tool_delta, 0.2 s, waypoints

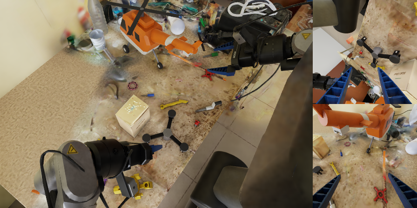R 220 559 500, -79 54 29, 34 -2 94, 101. L -13 583 172, 61 72 33, -79 58 21, 53. Camera 733, 0 88 48, 100 0 0

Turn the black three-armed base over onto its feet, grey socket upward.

L487501524491519530498
